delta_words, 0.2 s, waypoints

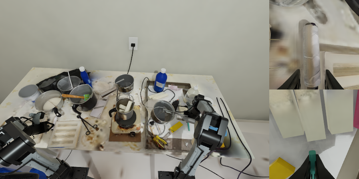R 412 844 408, 0 100 3, 99 1 -11, 7. L -562 826 353, 22 79 57, 94 -33 9, 37. Camera 869, 2 77 64, 100 -2 0

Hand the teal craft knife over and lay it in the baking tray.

R down 5 near 3 tipaway 0 close 7 L left 7 down 13 away 16 ccw 1 tipleft 1 close 1
